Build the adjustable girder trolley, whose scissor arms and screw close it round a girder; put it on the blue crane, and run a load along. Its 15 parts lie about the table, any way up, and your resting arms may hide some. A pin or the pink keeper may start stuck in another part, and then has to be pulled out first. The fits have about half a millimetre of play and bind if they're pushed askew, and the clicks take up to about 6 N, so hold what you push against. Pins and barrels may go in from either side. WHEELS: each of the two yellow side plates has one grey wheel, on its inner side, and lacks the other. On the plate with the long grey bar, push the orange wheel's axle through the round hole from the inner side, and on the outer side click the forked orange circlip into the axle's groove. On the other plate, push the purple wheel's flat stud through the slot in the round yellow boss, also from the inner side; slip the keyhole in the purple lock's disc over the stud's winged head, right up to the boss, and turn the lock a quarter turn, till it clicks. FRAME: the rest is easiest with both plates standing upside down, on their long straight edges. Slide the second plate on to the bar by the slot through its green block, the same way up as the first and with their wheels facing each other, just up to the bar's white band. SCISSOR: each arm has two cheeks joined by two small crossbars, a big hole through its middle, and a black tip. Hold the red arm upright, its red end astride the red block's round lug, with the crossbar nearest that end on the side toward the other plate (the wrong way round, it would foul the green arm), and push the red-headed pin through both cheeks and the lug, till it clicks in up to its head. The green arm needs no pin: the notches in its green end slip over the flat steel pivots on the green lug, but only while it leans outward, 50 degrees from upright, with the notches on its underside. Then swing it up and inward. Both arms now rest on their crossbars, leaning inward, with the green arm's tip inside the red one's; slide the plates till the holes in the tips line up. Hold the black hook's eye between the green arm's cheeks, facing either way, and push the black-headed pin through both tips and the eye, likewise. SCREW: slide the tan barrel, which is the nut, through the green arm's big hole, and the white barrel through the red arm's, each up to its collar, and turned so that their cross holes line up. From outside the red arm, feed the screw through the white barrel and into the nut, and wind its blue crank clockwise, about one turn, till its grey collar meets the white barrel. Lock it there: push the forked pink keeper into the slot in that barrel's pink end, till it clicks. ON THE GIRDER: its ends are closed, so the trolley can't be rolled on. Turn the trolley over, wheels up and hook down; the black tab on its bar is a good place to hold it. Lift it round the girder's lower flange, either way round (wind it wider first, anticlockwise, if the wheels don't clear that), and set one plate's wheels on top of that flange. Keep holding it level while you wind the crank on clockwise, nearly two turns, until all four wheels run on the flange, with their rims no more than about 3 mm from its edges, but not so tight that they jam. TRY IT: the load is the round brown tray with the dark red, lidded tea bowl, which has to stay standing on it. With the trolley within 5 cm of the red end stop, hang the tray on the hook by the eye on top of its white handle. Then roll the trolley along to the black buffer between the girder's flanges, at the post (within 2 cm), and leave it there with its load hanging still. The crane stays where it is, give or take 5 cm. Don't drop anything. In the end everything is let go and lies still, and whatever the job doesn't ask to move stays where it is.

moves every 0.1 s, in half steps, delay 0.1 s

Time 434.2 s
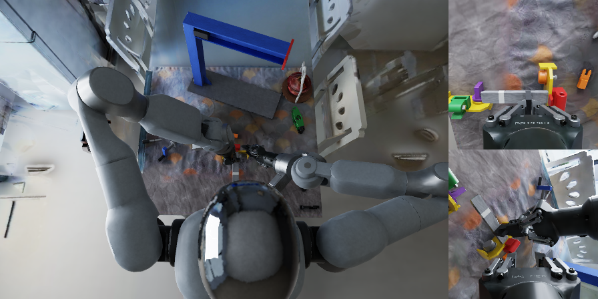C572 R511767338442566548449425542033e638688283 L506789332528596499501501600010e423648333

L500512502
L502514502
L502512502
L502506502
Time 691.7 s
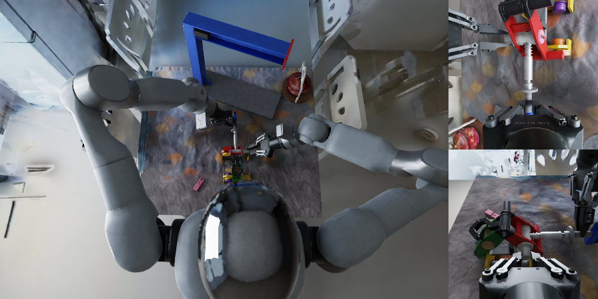C572 R513781339431573498501503600017e634692293 L506781368551586504414551498013e422644331

hold
hold
hold
hold
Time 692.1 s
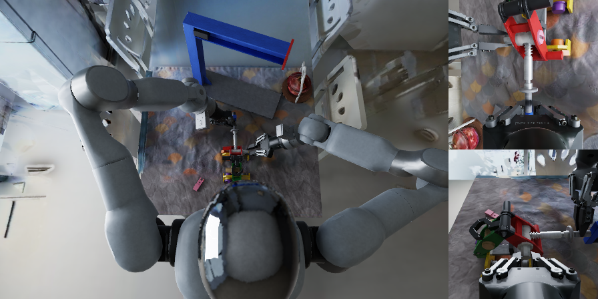C572 R513781339431573498501503600017e634692293 L506781367550586504414551498013e421644330

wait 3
L500500492
L501500484
L501500480
L499498482
L499498482
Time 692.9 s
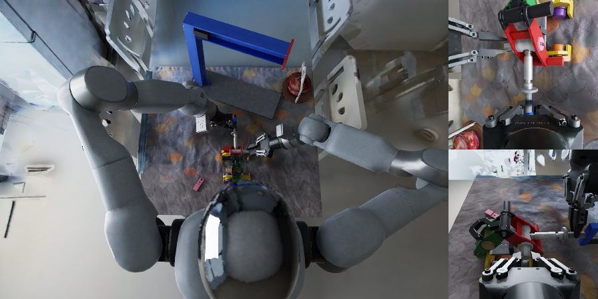C572 R513781339432573498501503600017e634692293 L506781364551586504414551498013e420644330

L497498482
L497498482
L499498484
L499498482
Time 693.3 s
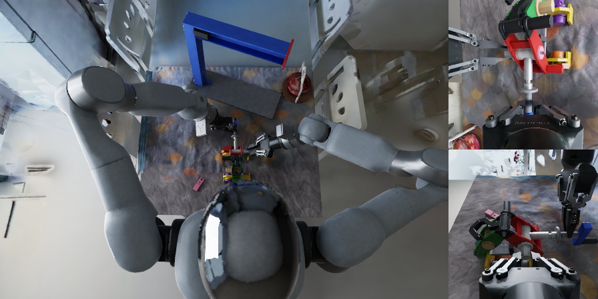C572 R513781339432573498501503600017e634692293 L506781361551586504414551498013e419643329

L499498480498498500490
L499498482
L499498482
L499498482
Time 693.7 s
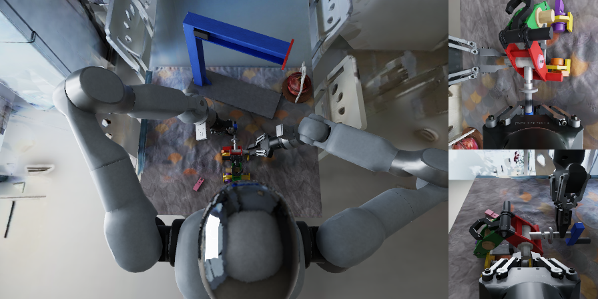C572 R513781339431573498501503600017e634692293 L506781357550586503414550497013e419643329

L499498482
L500498490
L500498492e490504496
L500498490e488504497
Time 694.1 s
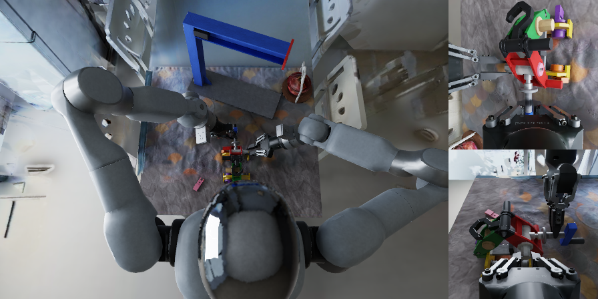C572 R513781339431573498501503600017e634692293 L506781354550586503414550497013e418642329

L499498488
L501500486
L500500490
L500498494
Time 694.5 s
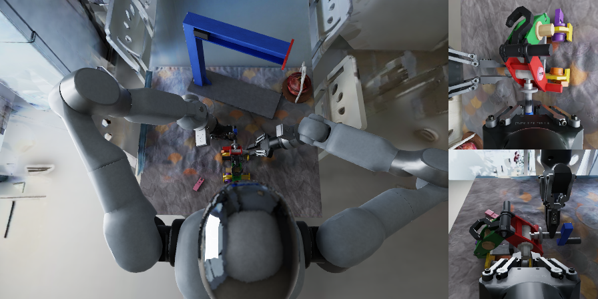C572 R513781339431573498501503600017e634692293 L506781352550586504414551497013e416643328

L500498496
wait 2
L500498498500500500519
L500500498500500500519
L500500500500500500515
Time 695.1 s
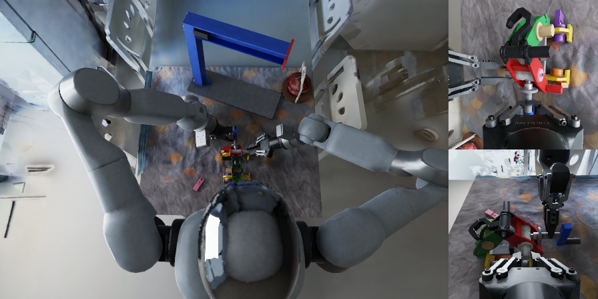C572 R513781339431573498501503600017e634692293 L506781352550586503414551497020e416643328

L500500502500500500505
hold
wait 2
L480466503
L460430502
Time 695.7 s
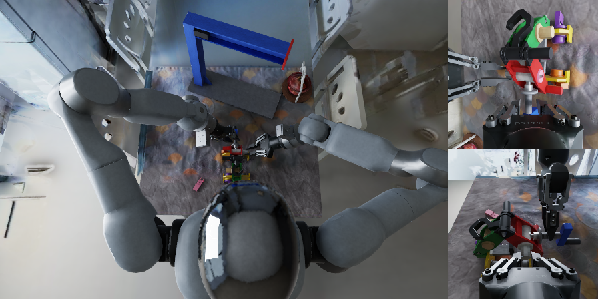C572 R513781339432573499501503600017e634692293 L506780351550586503414551497030e416642327

L470450503
L492488496
L498504494
hold
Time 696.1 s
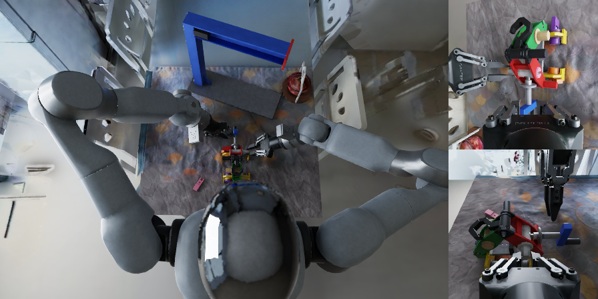C572 R513781339432573499501503600017e634692293 L502772352551586504414551497030e410636321

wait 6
L479474521500500490500
L460446542501502480500
L469482561503498476500
L494530554503500474500
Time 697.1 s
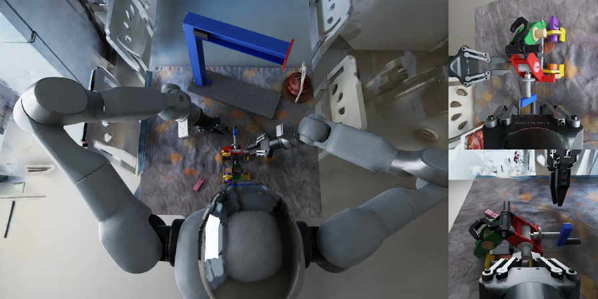C572 R513781339432573499501503600017e634692293 L497767356559581502419559498030e403638318

L500548536499500478500e477578523
L507536532499498488500
L515528523502500494500
L517524515502502496500
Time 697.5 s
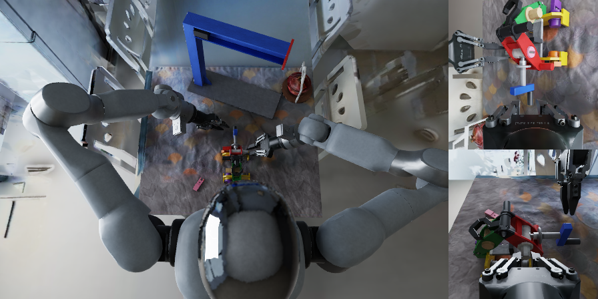C572 R513781339432573499501503600017e634692293 L498775363568573502427568498030e400650322

L513522513502500496500
L511516512
L508512508
L510508510502500496500
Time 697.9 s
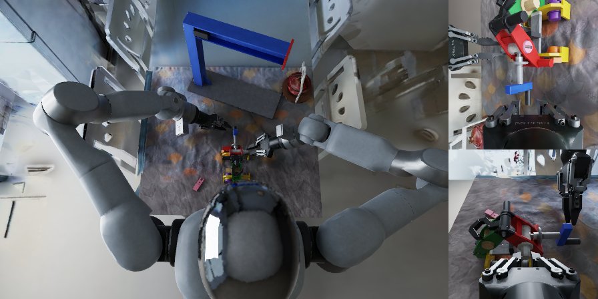C572 R513781339432573499501503600017e634692293 L499780364569572502428570498030e402655325

L510508508
L506510508
L508508508
L506504508
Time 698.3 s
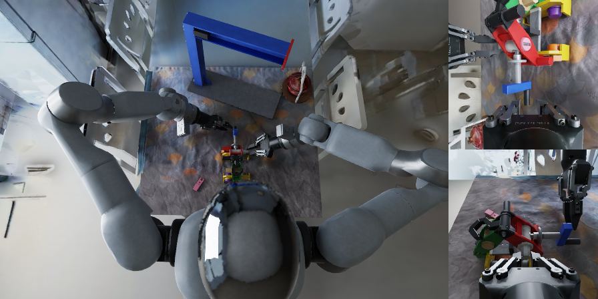C572 R513781339432573499501503600017e634692293 L501782365570571502429571498030e403657326

L504500504e494510500
L504496504e494508498
L502496502
L502496502
